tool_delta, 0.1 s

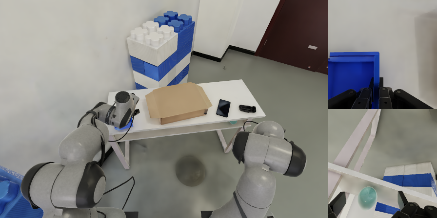R 573 1054 597, -10 64 76, -90 26 -34, 88. L -238 879 653, -9 93 36, 96 -2 29, 10. Camera 1706, -1 78 63, 100 1 0

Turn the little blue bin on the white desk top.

R500500500500500500501 L526502514513500473490
